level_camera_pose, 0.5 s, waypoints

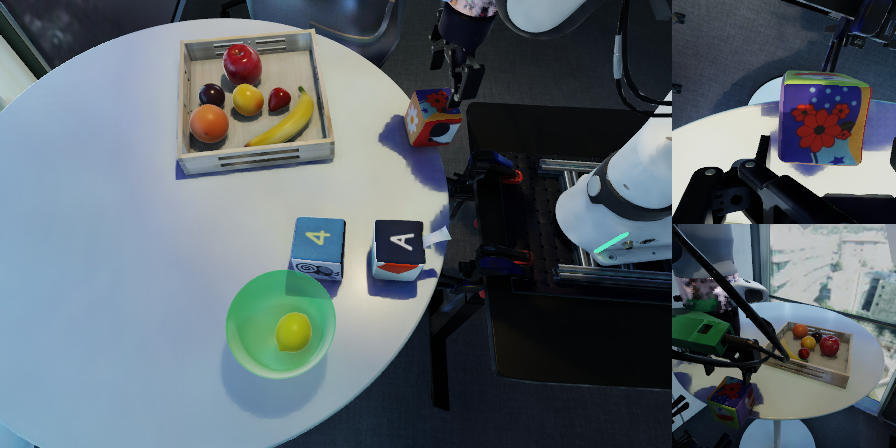R 194 558 551, -2 100 0, 23 0 -97, 87. Camera 676, 1 89 45, 100 -1 0
R549640388498600500523500403087

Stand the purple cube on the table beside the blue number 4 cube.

R548656388500600500519500402088
